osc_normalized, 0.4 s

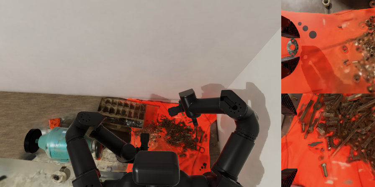R 413 -310 91, -7 -34 -94, 99 13 -12, 105. L 160 33 41, -1 0 -100, -14 -99 0, 39. Camera 16 56 1249, 45 -2 -89, -5 -100 0

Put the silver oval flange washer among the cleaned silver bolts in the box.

[0.000, 0.000, 0.000, 0.000, 0.000, 0.000, -1.00, 0.274, 0.062, 0.128, 0.008, -0.002, -0.021, 1.00]
